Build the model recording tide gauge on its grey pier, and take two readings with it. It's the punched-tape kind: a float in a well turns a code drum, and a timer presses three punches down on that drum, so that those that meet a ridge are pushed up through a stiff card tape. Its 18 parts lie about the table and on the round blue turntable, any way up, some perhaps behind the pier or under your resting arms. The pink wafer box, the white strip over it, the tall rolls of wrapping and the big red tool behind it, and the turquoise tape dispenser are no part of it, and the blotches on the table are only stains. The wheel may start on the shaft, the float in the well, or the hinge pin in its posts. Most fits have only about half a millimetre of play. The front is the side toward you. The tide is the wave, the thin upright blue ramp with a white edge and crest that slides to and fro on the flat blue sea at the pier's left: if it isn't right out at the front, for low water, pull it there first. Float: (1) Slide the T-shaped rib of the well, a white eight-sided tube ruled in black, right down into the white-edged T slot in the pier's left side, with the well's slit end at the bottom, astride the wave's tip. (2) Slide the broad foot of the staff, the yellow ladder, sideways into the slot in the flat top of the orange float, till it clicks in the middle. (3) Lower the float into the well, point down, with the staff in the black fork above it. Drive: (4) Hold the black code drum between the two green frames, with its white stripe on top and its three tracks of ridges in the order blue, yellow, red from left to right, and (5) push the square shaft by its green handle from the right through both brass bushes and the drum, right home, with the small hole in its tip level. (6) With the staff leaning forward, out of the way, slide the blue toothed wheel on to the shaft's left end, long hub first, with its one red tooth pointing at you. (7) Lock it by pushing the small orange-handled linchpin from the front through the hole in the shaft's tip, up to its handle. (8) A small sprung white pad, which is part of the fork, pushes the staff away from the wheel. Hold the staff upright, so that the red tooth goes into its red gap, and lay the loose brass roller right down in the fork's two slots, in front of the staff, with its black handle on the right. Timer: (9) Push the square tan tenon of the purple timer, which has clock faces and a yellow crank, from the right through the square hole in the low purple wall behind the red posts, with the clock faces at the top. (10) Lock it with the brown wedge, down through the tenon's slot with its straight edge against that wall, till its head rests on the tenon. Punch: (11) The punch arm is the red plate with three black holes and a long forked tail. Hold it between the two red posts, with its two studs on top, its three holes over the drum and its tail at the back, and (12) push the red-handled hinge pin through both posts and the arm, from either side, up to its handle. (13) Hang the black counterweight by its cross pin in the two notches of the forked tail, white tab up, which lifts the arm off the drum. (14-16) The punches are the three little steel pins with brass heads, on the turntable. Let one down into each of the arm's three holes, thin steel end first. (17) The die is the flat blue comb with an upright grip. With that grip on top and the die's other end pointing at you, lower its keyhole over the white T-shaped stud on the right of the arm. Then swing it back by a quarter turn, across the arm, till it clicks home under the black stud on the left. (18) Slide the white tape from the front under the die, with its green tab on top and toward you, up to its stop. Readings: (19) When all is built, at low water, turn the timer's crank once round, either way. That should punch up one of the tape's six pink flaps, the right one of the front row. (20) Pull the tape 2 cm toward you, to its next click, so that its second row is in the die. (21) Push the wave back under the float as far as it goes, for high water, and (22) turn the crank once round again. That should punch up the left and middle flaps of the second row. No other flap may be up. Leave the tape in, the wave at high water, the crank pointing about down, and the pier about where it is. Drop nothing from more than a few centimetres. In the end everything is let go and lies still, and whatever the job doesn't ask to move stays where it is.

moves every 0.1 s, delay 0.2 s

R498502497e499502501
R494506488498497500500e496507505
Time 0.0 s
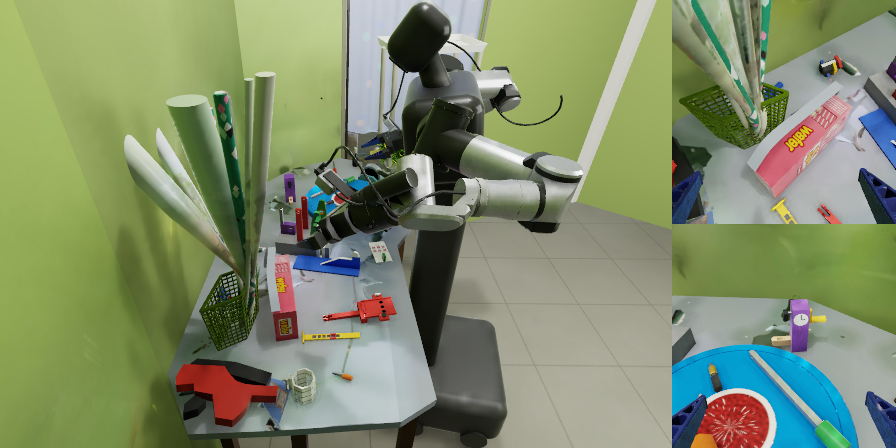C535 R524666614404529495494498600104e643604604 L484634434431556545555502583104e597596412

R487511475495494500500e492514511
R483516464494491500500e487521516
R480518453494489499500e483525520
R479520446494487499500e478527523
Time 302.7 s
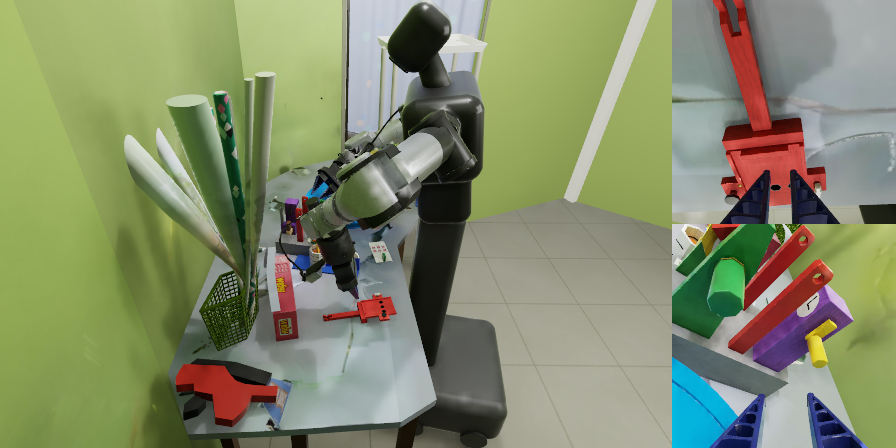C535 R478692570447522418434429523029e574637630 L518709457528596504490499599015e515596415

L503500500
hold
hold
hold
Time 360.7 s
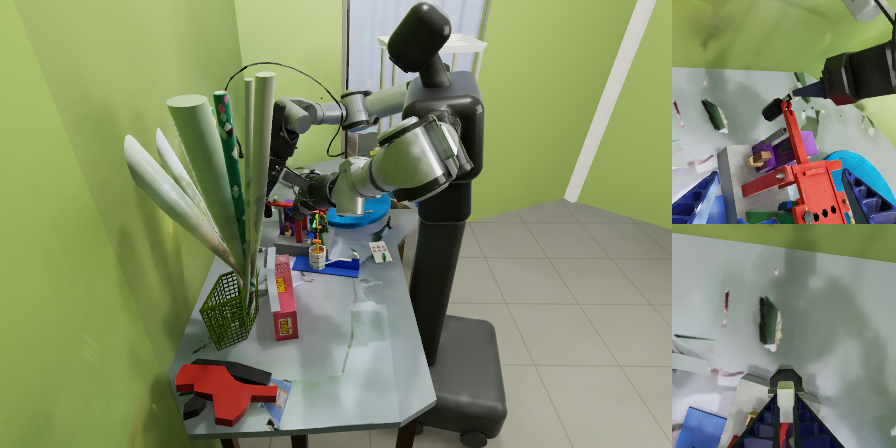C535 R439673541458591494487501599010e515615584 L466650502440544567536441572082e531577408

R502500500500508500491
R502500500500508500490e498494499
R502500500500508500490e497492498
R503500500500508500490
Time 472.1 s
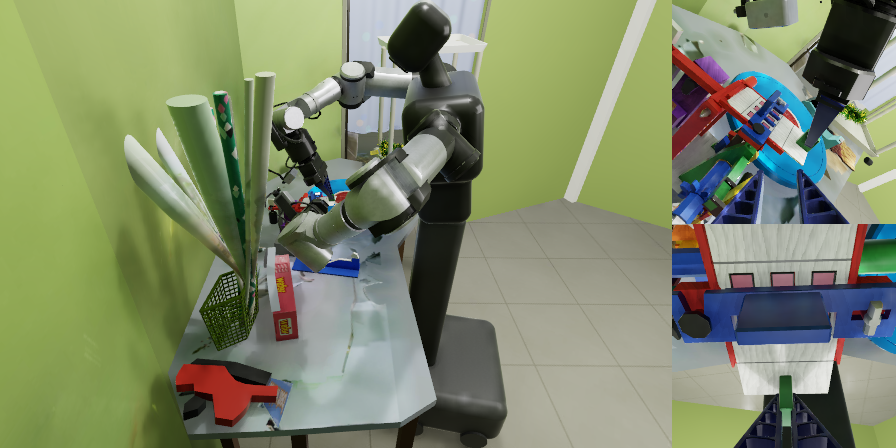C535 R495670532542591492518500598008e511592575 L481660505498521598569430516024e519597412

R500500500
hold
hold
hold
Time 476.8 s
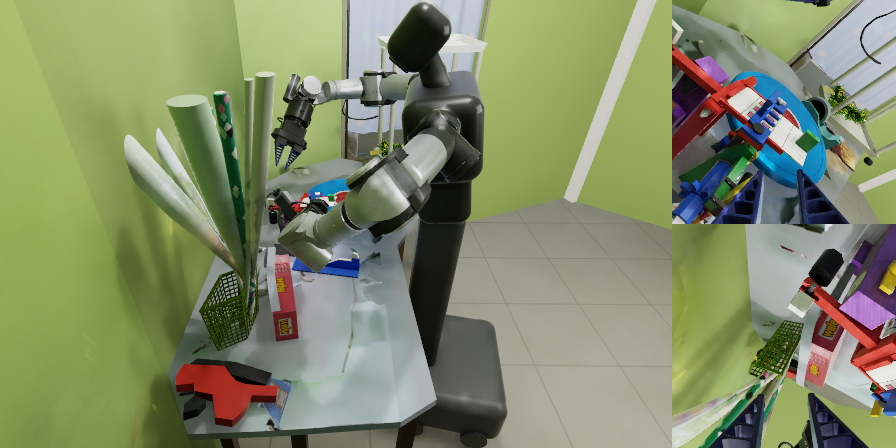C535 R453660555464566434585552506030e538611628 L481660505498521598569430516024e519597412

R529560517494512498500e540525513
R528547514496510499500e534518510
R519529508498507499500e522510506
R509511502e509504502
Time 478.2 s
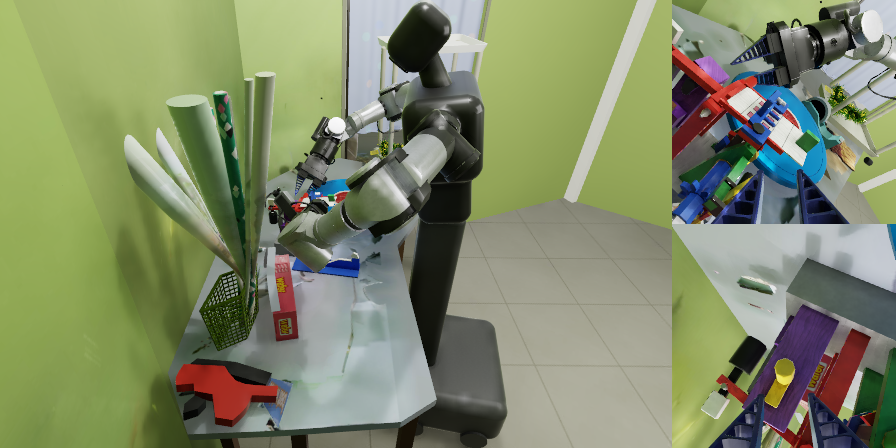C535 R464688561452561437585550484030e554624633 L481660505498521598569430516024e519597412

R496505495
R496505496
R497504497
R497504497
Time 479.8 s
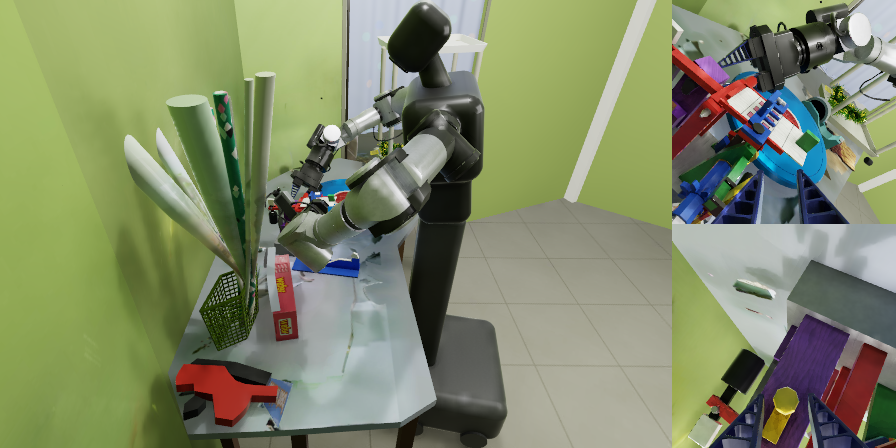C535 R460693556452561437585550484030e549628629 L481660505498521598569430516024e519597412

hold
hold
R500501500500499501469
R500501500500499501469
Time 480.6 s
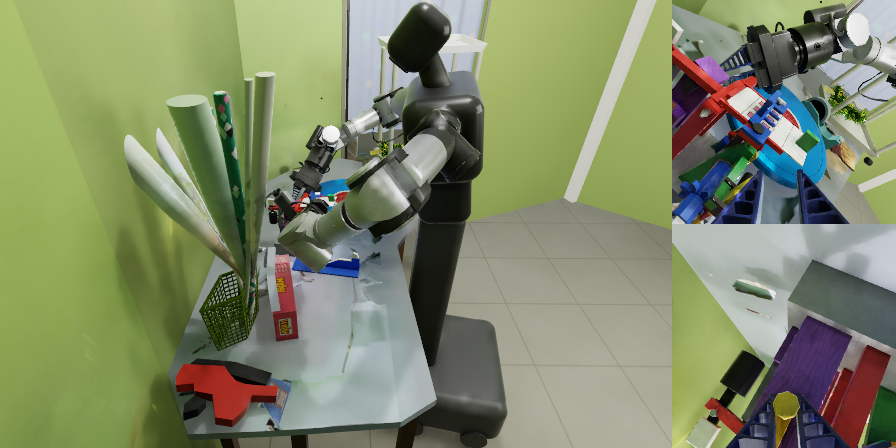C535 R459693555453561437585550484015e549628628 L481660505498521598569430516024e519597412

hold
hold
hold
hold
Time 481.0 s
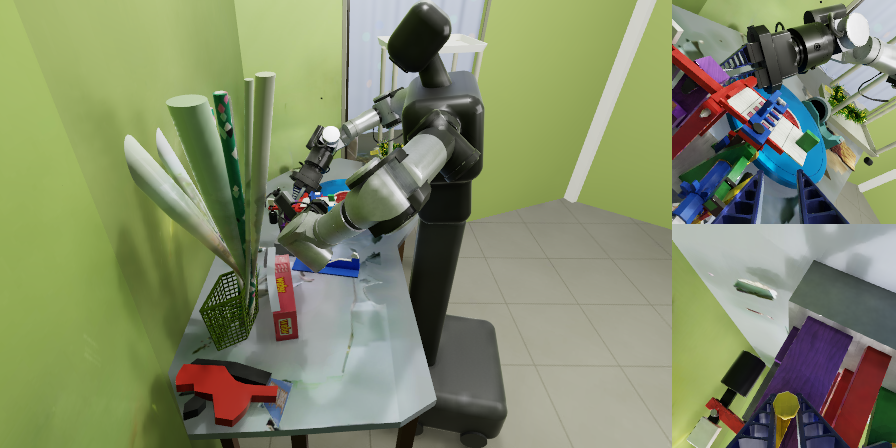C535 R459693555452561437585550484015e549629628 L481660505498521598569430516024e519597412

R497500501
R493499501
R491497502
R491496502
R492494502
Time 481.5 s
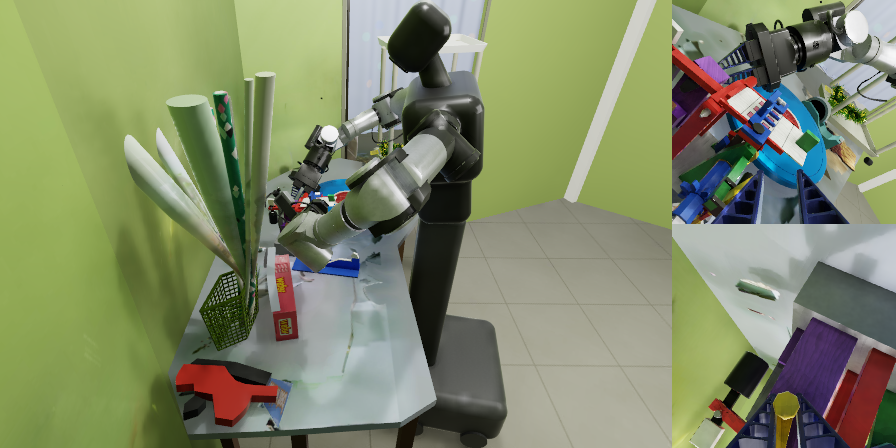C535 R458693556453561436585550485015e548628627 L481660505498521598569430516024e519597412

R492492502
R494490501
R494489501
R497489500
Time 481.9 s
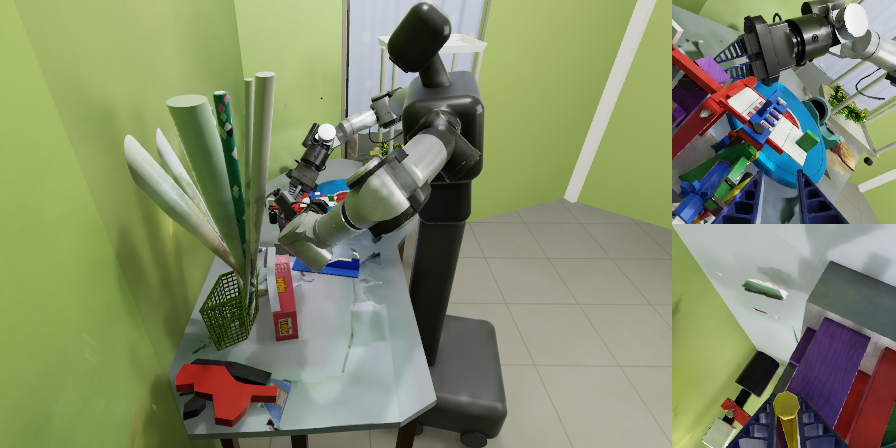C535 R455690556452561437585550485015e546627627 L481660505498521598569430516024e519597412

R500490500
R502491499
R503491499
R504492499
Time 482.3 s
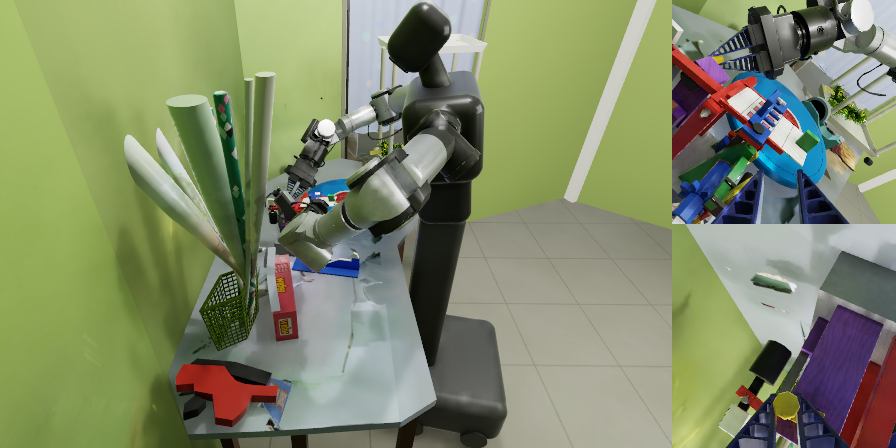C535 R455687556452561437585550484015e546625628 L481660505498521598569430516024e519597412

R506492498
R507494498
R508496498
R509498498
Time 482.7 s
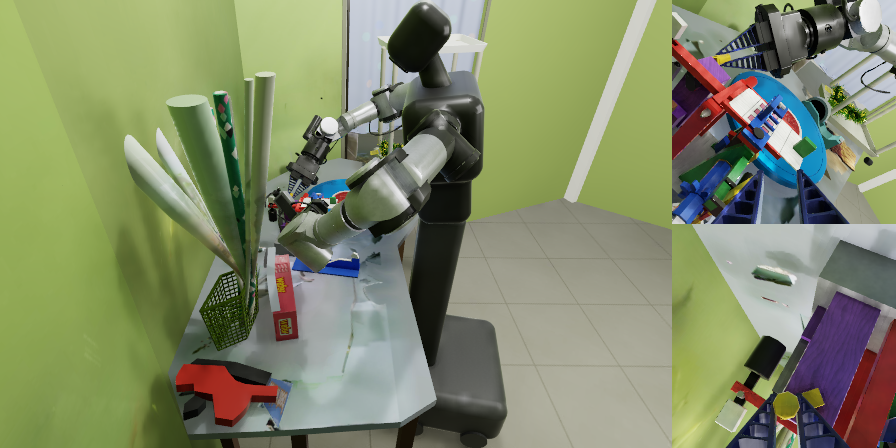C535 R458684556452561437585551484015e548623631 L481660505498521598569430516024e519597412

R510499498
R510502498
R509503498
R509505498
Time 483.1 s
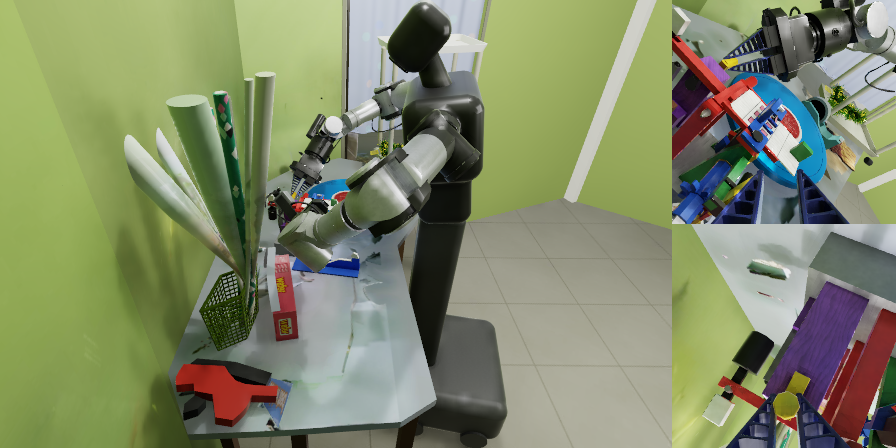C535 R460683555452561437585551484015e549622632 L481660505498521598569430516024e519597412

R509507498
R506508499
R503507499
R502508499
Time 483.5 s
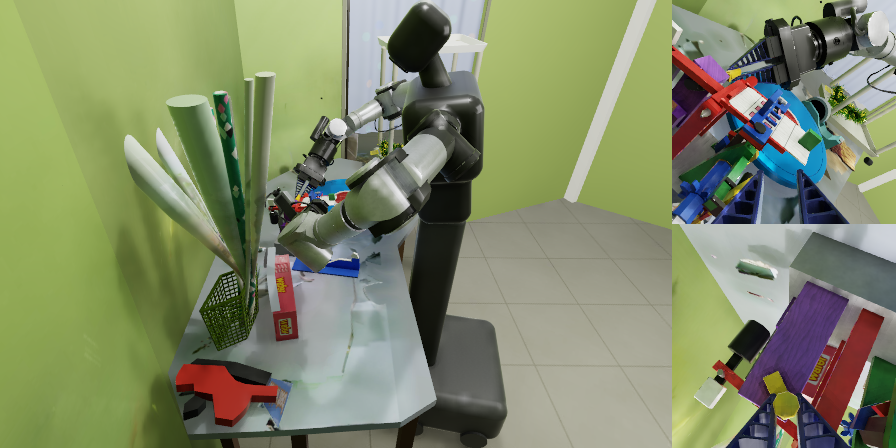C535 R464686555452561437585551485015e551622633 L481660505498521598569430516024e519597412

R501509500
R500506500
R499505501
R498505501
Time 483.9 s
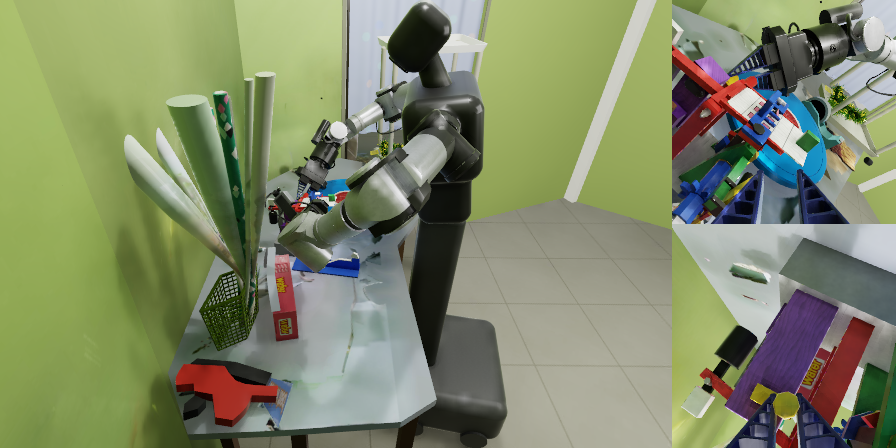C535 R465689554452561437585551485015e552624632 L481660505498521598569430516024e519597412

R498506501
R497505501
R496504501
R496504501
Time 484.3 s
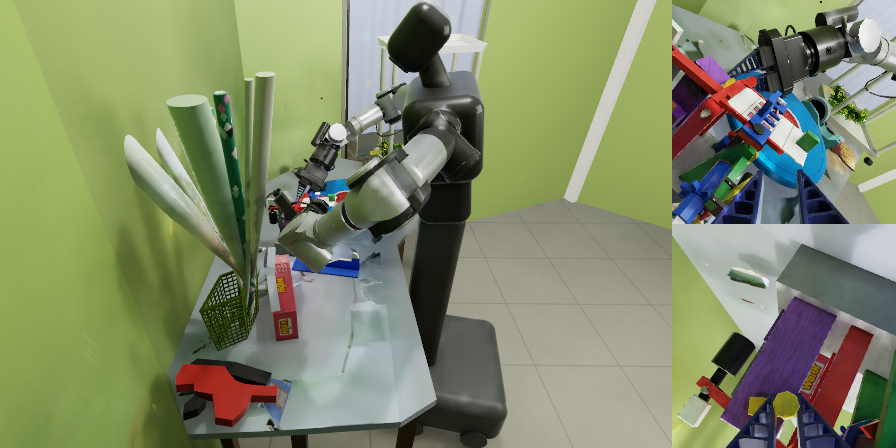C535 R464691555452561437585551485015e551626631 L481660505498521598569430516024e519597412

R497503501
R497503501
R496503501
R496503501
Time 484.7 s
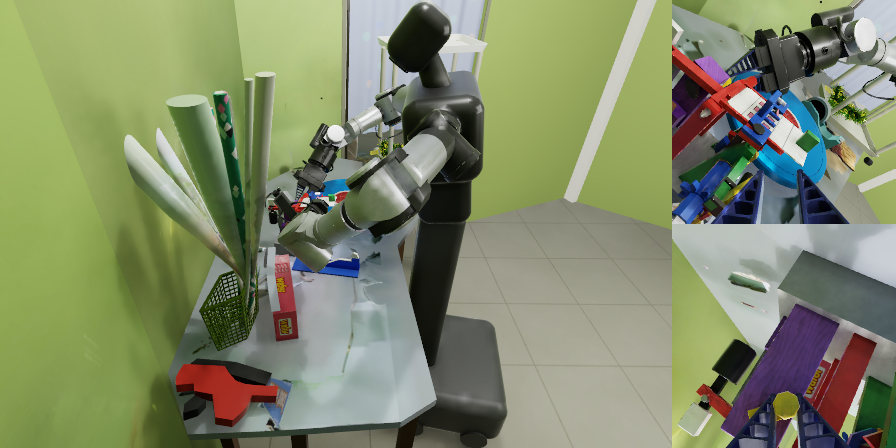C535 R463692555452561437585551485015e551627630 L481660505498521598569430516024e519597412

R496503501
R496502501
R495501501
R495501501
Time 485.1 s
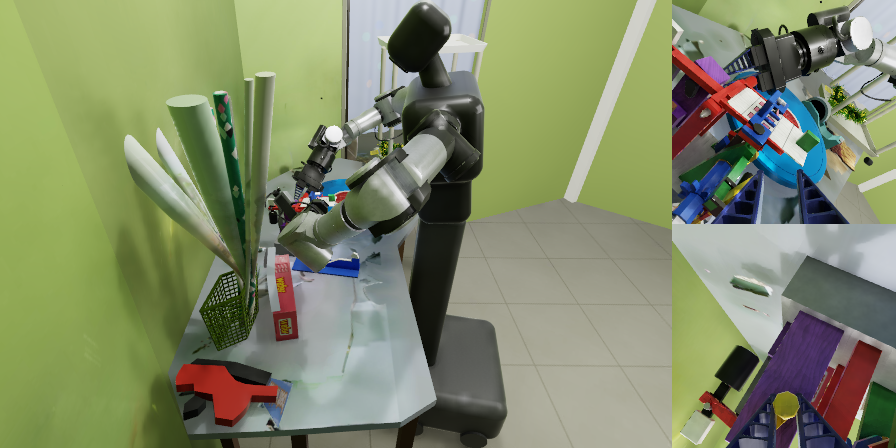C535 R461693555452561437585551485015e550628629 L481660505498521598569430516024e519597412

R495501501
R497501500
hold
hold
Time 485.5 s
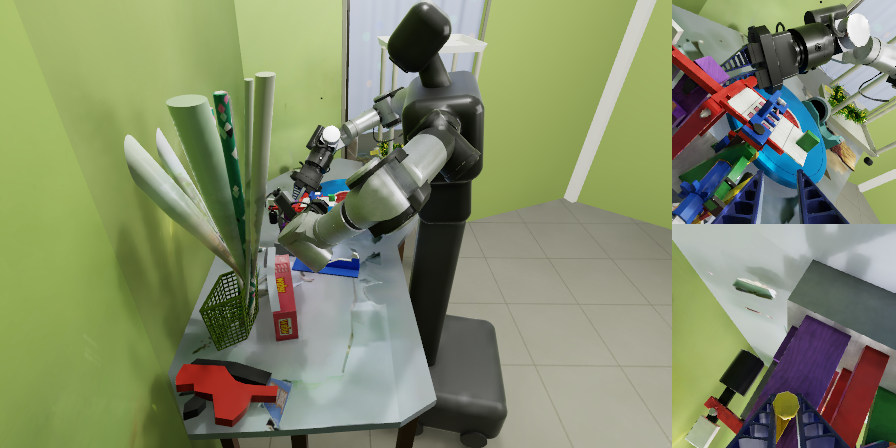C535 R459693555452561437585551485015e549628628 L481660505498521598569430516024e519597412

hold
L505503507498503502500e497500502
L517508525494509507500e491500507
L529511543491515512500e484499512
L533508550491518516500e480498516
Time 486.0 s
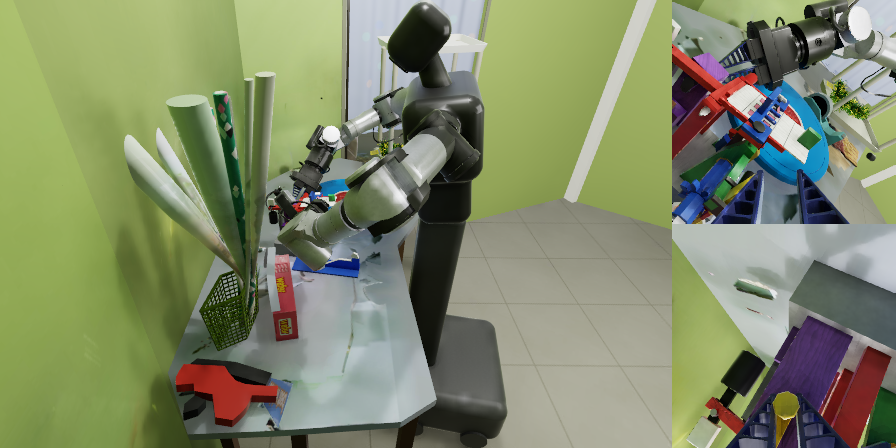C535 R459693555452561437585551485014e549628628 L485664511505527596576436515024e516597414

L529504543493517518500e481497516
L519500528497511513500e487497511
L509499512499505505500e495498505
L503500502
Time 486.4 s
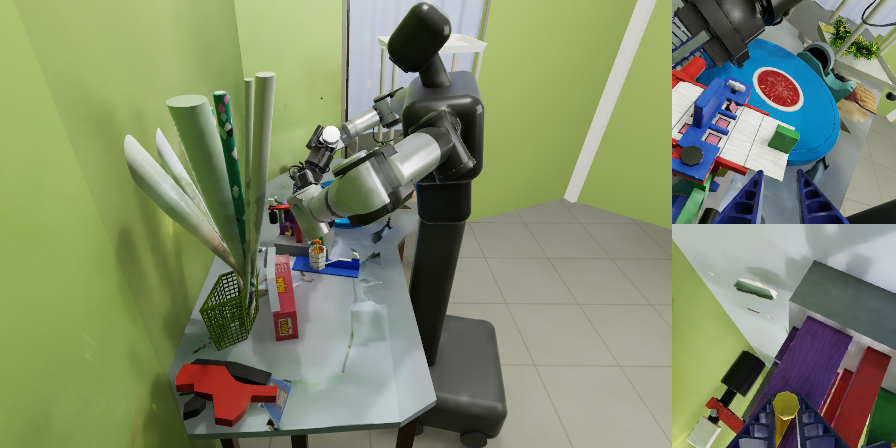C535 R459693555452561437585551485014e549628628 L494665526516537591588453504024e511596418

hold
hold
hold
L499498500499504506500e498496502
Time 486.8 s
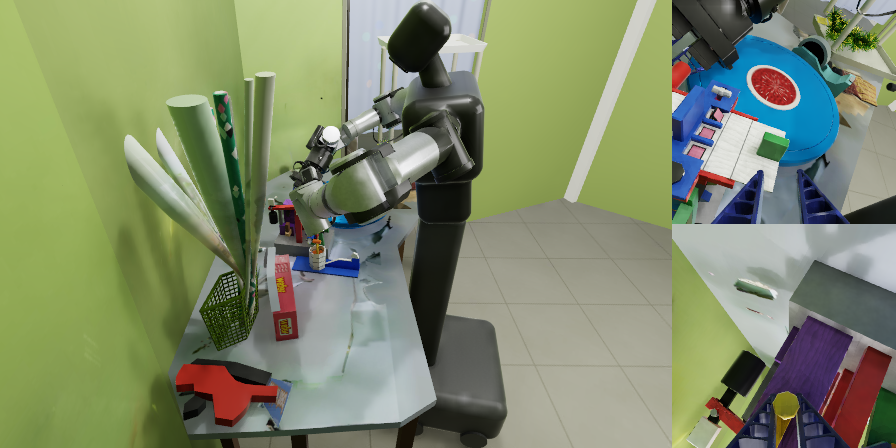C535 R459693555452561437585551484014e549629628 L495665526517538591589454503024e510595419

L496495498497513519500e494488506
L493494496496520528500e492481509
L491495496496516523500e493484508
L494498497498507509500e497493504
L498500498
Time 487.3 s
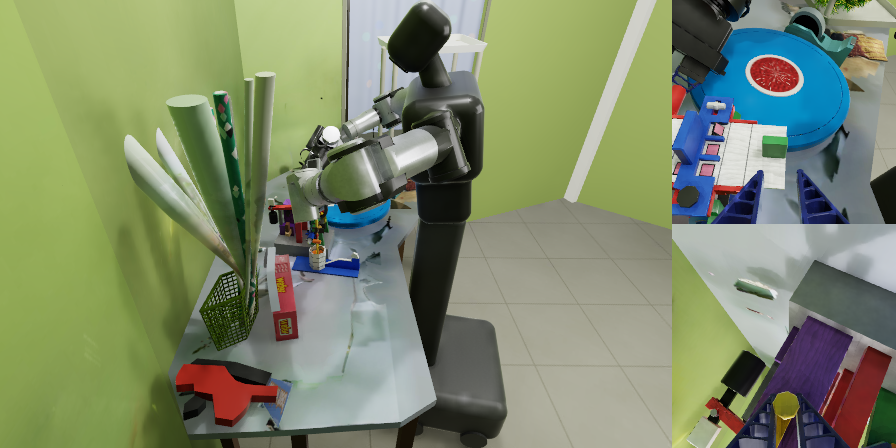C535 R459693555452561437585551484014e549629628 L493664525523548584597483483024e508591421

L499501499
hold
hold
L501503504499500500512
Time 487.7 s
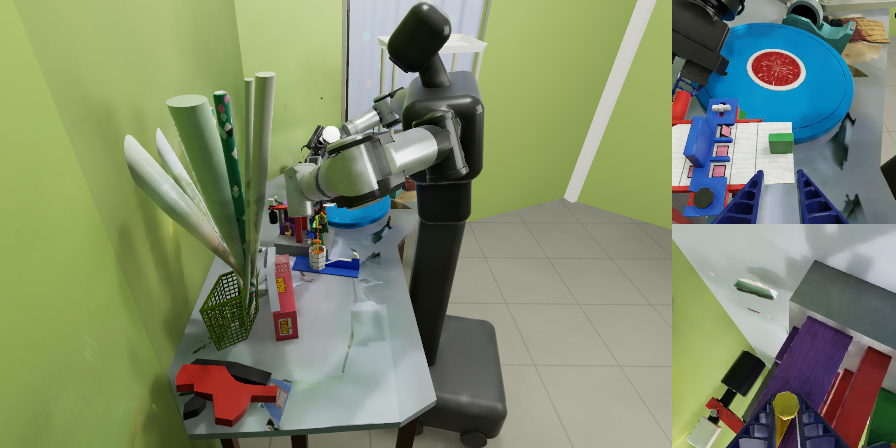C535 R459693555452561437585551484014e549629628 L493663525523549584597484482024e507590422

L502505507499500500512
L503504507500500500507
L503504506
L503505506
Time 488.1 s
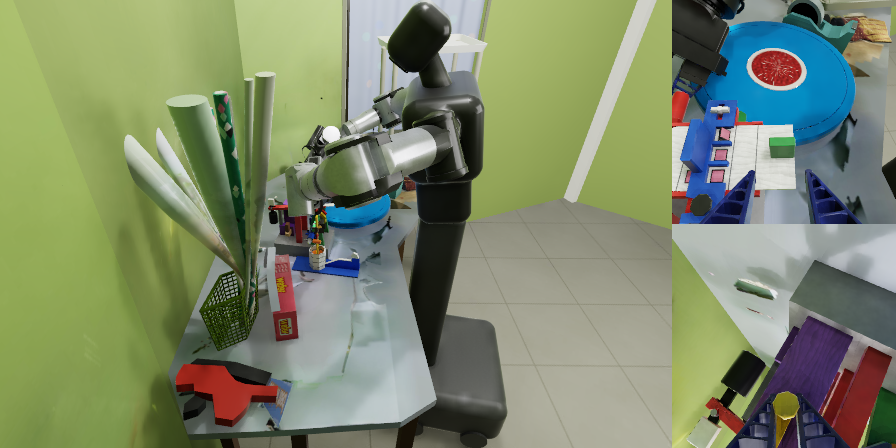C535 R459693555452561437585551484015e549629628 L493665527523549584597484482035e506590423

L503505506
L503504506
L503503504
L502503504
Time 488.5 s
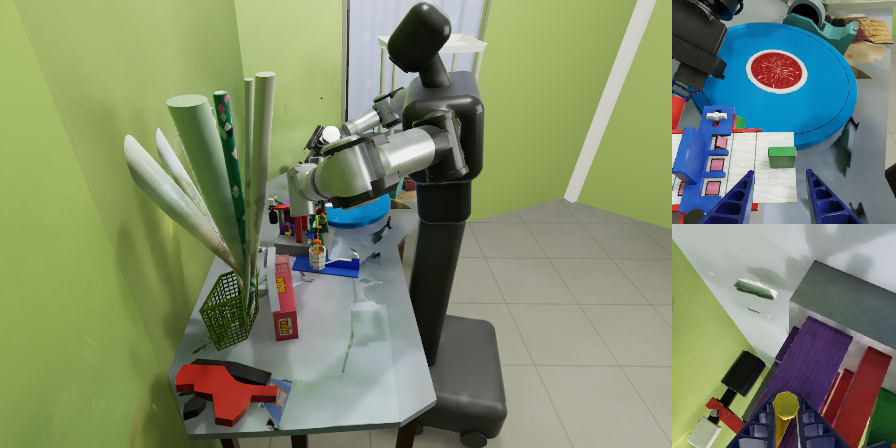C535 R459693555452561437585551484015e549629628 L494666530523549584597484482036e505591425

L502504504
L501504504
L501503503
L501503502
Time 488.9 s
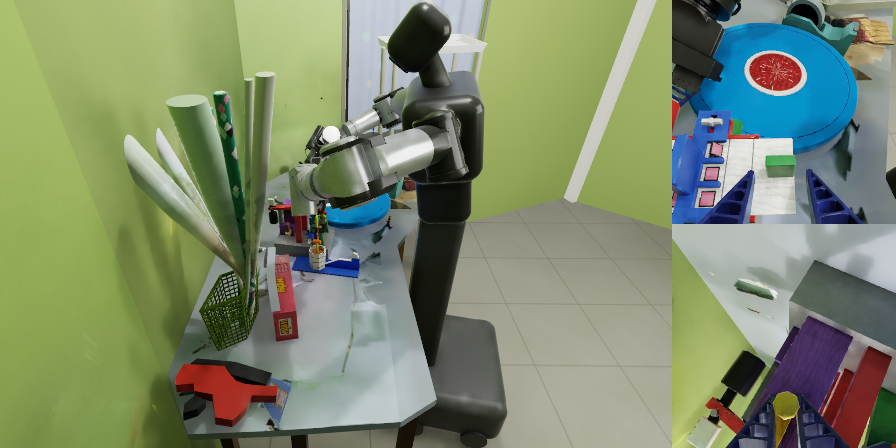C535 R459693555452561437585551484015e549629628 L495667531524549584597484482036e504592426

L501503502
L501502502
L501502502
L501503502
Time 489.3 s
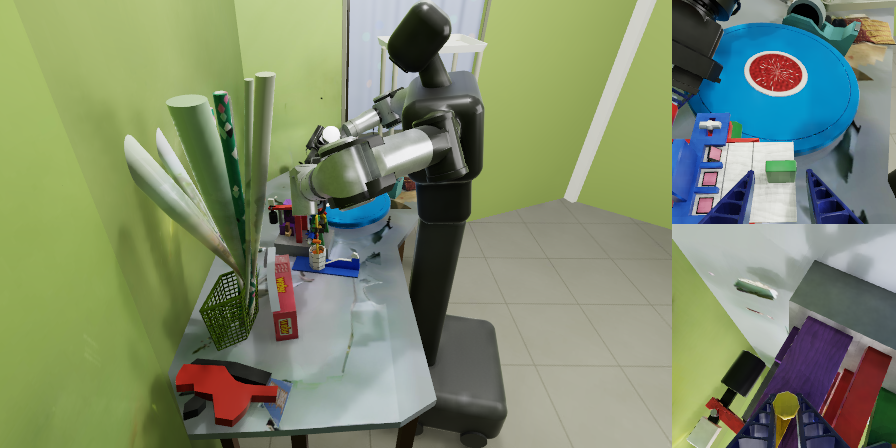C535 R459693555452561437585551484015e549629628 L495668532523549584597484482036e503593426

L501503502
L501503502
L501503503
L501502502
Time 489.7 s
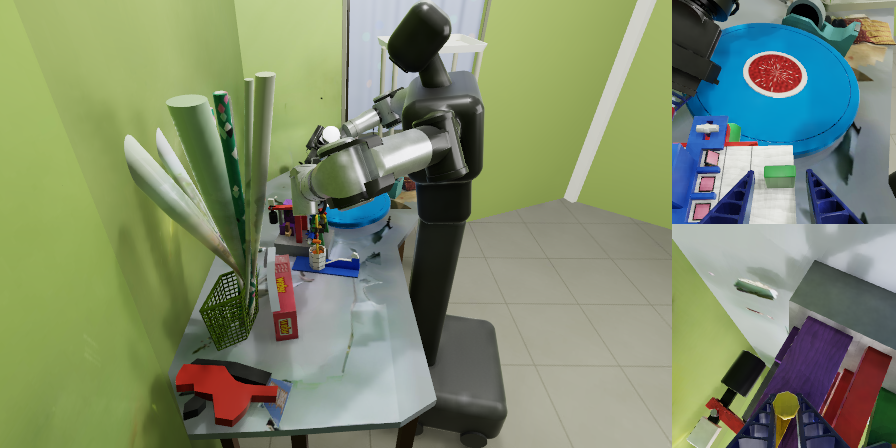C535 R459693555452561437585551484015e549629628 L495668533523549584597484482036e503593427

L500502501
L500502502
L500503502
L500502501
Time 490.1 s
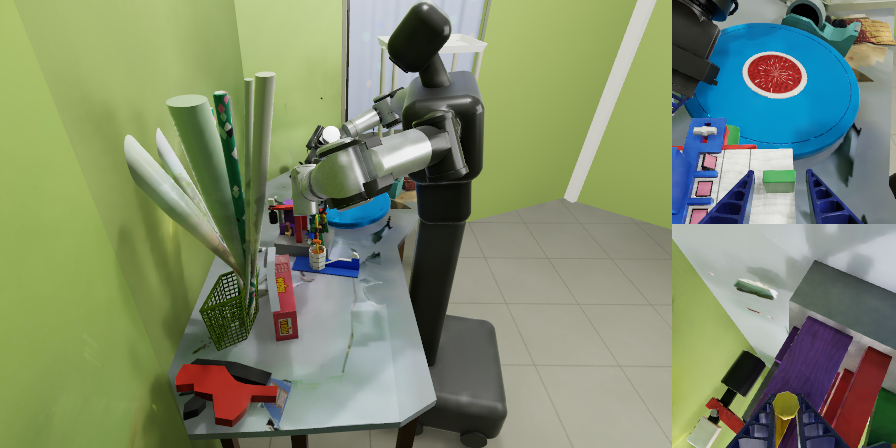C535 R459693555452561437585551484015e549629628 L495669534524549584597484482036e503594428

hold
L500501500500500500464
L500501500500500500464
L500501499500500500479
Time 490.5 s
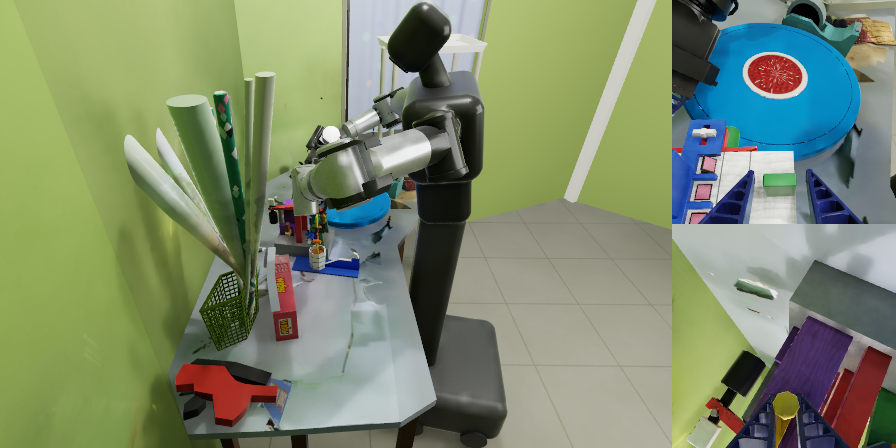C535 R459693555452561437585551484015e549629628 L495669535524549584597484482022e502594428

L500501499500500500481
L500501499500500500481
L500501500500500500481
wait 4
L501500499
L502500499
L504500499
L504499499
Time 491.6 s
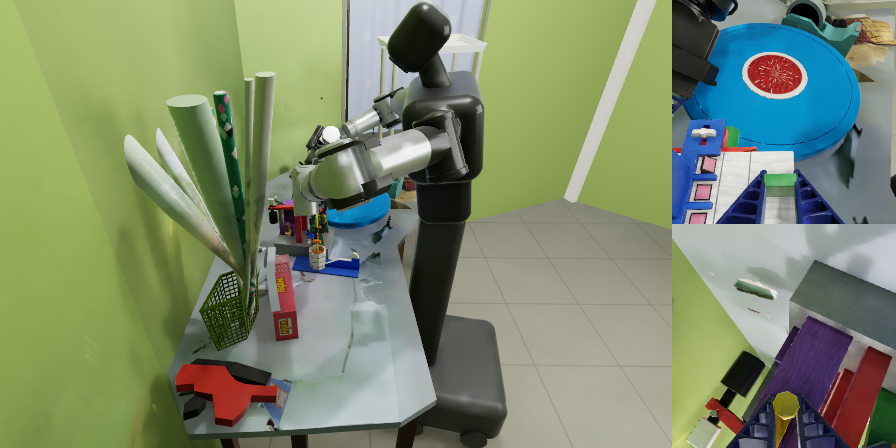C535 R459693555452561437585551484015e549629628 L496669535523549584597484482019e502594428

L505499499
L505499499
L505499499
L504499499
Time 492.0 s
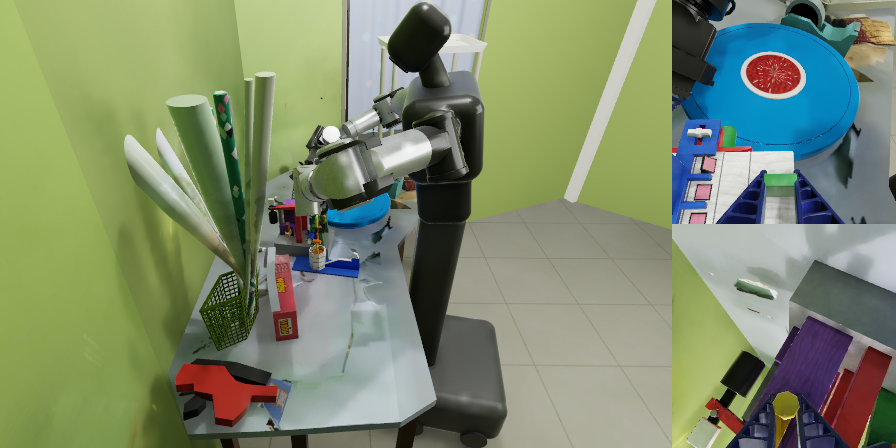C535 R459693555452561437585551484015e549629628 L497669535523549584597484482019e503594427

L504499499
L505499499
L505499499
L505499499
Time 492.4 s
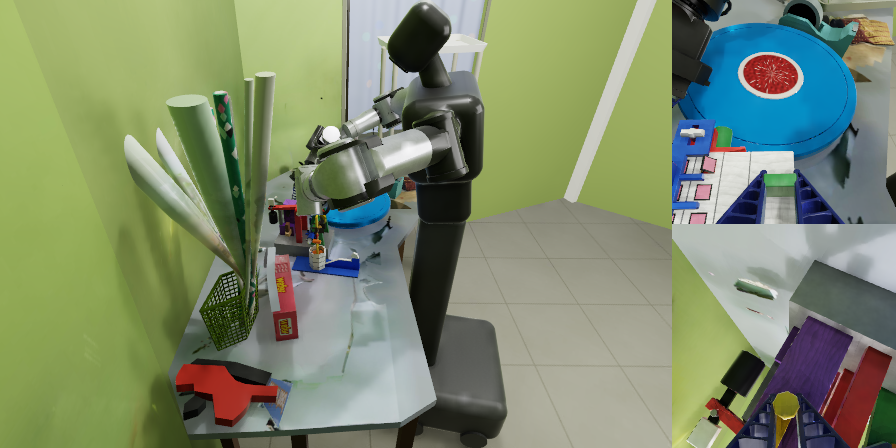C535 R459693555452561437585551484015e549629628 L498669534523549584597484482019e503594427

L504499499
L505499499
L505499499
L504499499
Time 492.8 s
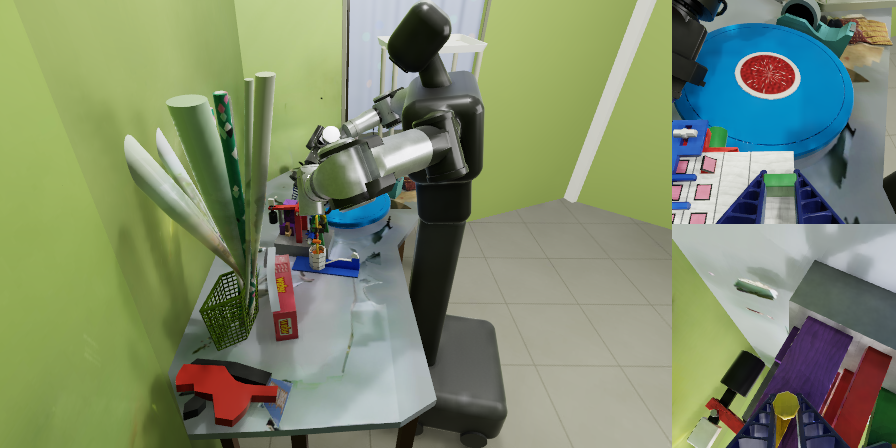C535 R459693555452561437585551484015e549629628 L499669534523549584597484482019e504593426

L503500499
L502500500
hold
hold
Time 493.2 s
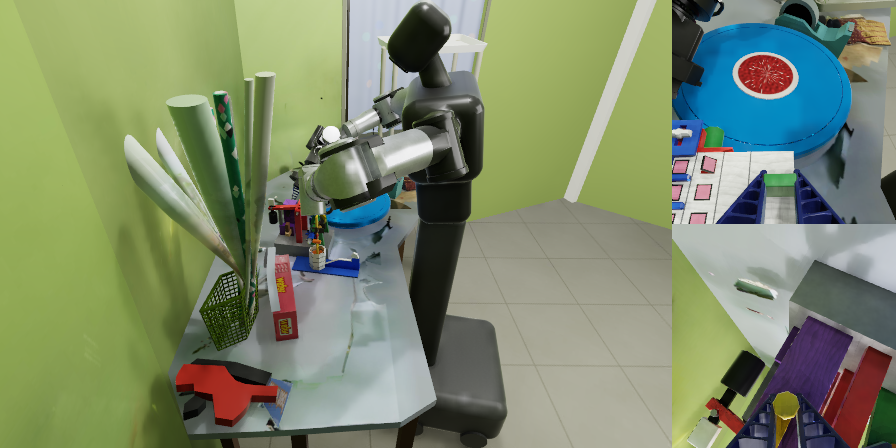C535 R459693555452561437585551484015e549629628 L500668534523549584597484482019e504593426

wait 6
L501500500500500500517
L501500500500500500517
L500500500500500500514
L498499500
hold
L498499500
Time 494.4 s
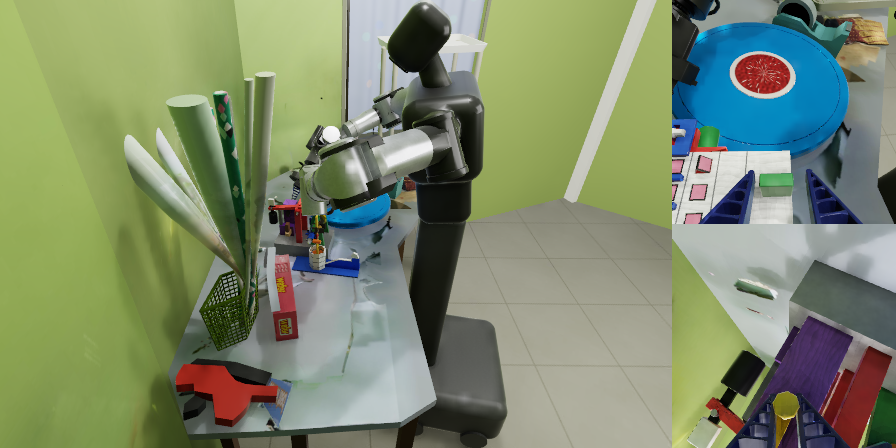C535 R459693555452561437585551484015e549629628 L501669534524549584597484482036e504593425

hold
L497497495
L496494490
L496493488
L501487484
L506481478
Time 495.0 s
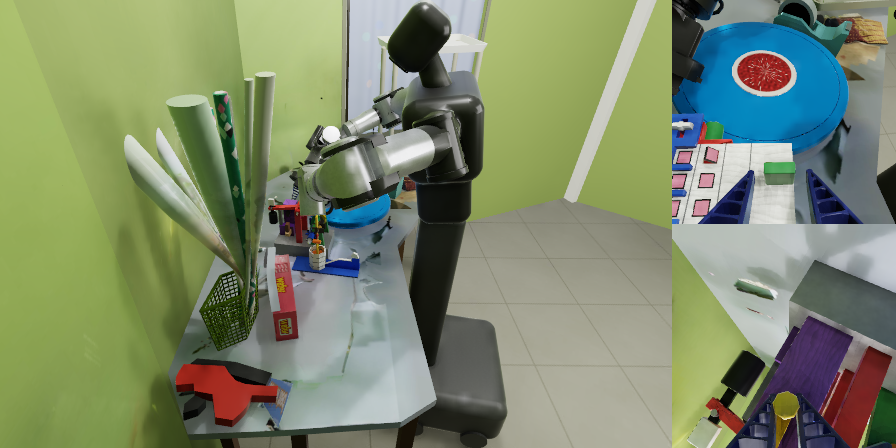C535 R459693555452561437585551484015e549629628 L499667530524549584597484482036e507590423

L514479482500500500464
L520480488500500500464
L515488494501501500479
L505497499
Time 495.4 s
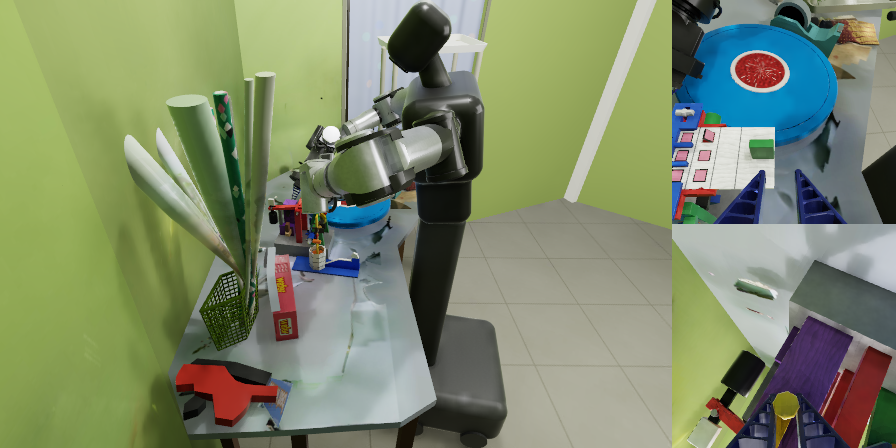C535 R459693555452561437585551484015e549629628 L504659523523550584597484483002e512585418

hold
hold
hold
hold
